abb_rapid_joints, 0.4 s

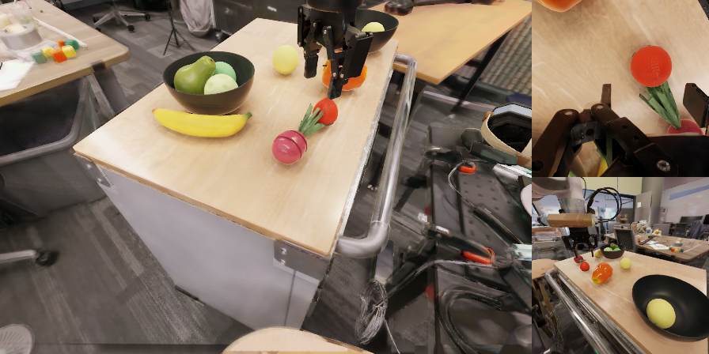R joints 12 -6 -4 -139 -2 133 -40, 467 59 75, 0 -1 -100, -75 66 -1, 68. Camera 389 460 294, 27 -60 -75, -92 -40 -1
MoveAbsJ [11.7,-5.7,-4.1,-139.2,-2.3,133.3,-40.2], vmax, fine, tool0;
g_MoveTo 67.9;

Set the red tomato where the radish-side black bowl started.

MoveAbsJ [11.4,-7.3,-4.4,-141.5,-1.7,134.2,-41.6], vmax, fine, tool0;
g_MoveTo 68.1;
